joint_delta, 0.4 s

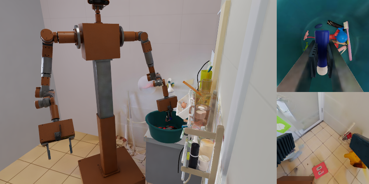R joints 109 -79 -86 -79 15 53 -9, 593 -392 272, 73 -1 -68, 1 -100 2, 88. L joints -89 -73 120 -104 -3 85 -22, 424 403 189, 24 9 -97, -16 -98 -13, 11. Torso joints 490. Base. Camera 1354 -357 833, -83 43 -34, 46 89 0

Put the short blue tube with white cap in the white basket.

L482411538458673570373489 B500500500
